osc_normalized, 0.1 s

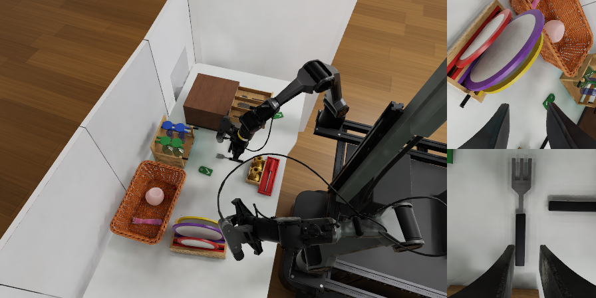R 340 -41 68, 18 2 -98, 3 -100 -2, 18. L 261 316 263, 65 -15 -74, 57 -55 61, 30. Camera 206 568 1107, 15 -50 -85, -96 -29 0

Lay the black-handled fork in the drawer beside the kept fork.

[0.001, 0.005, -0.006, -0.004, 0.002, -0.001, 0.67, 0.000, 0.000, 0.000, 0.000, 0.000, 0.000, 0.39]
